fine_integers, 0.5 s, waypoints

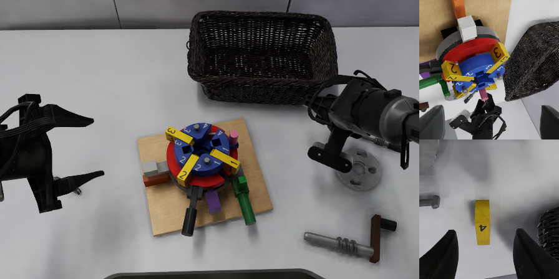R 393 -244 67, 45 -21 -86, 44 90 1, 40. L 249 170 218, 44 -59 -68, 89 23 39, 65. Camera -9 9 698, 50 -1 -87, -1 -100 1
39272,-24445,6738,5942,25550,-1465,3954,24946,16985,21827,15648,17166,-1885,6470

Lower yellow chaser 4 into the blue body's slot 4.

40494,-25521,4975,6074,25491,-1688,3088,24944,16979,21840,15641,17154,-1877,6566
